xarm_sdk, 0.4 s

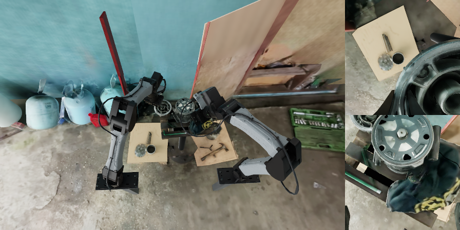R 278 -116 198, 42 29 -86, 55 -83 -1, 98. L 440 115 33, 12 -6 -99, -43 -90 0, 10. Camera -149 41 993, 47 -3 -88, -5 -100 0
right.set_servo_cartesian([278.4, -116.3, 197.7, -179.5, -30.8, 33.4])
right.set_gripper_position(848)
left.set_servo_cartesian([439.7, 114.9, 32.7, -179.9, -7.6, -25.7])
left.set_gripper_position(90)

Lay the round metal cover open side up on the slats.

right.set_servo_cartesian([277.2, -120.7, 190.5, -180.1, -29.1, 34.3])
right.set_gripper_position(850)
left.set_servo_cartesian([436.2, 118.8, 28.7, -180.1, -6.6, -24.1])
left.set_gripper_position(0)
